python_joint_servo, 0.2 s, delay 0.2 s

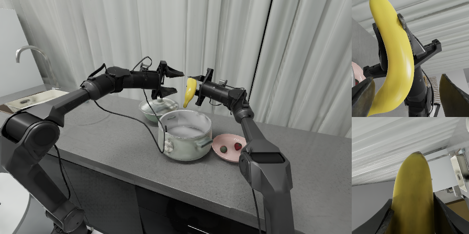R joints 21 131 -138 84 44 33, 516 69 293, 40 91 7, -28 20 -94, 34. L joints -7 84 -86 -71 39 -1, 410 96 322, 69 -70 -18, -13 -36 92, 68. Camera -156 -119 517, 81 31 -49, 36 -93 0
right.servo_j([0.368, 2.284, -2.403, 1.471, 0.777, 0.576])
right.gripper.move(0.034)
left.servo_j([-0.115, 1.471, -1.507, -1.235, 0.684, -0.012])
left.gripper.move(0.068)

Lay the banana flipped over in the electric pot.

right.servo_j([0.368, 2.284, -2.403, 1.471, 0.777, 0.574])
right.gripper.move(0.027)
left.servo_j([-0.192, 1.573, -1.566, -1.239, 0.618, -0.030])
left.gripper.move(0.067)
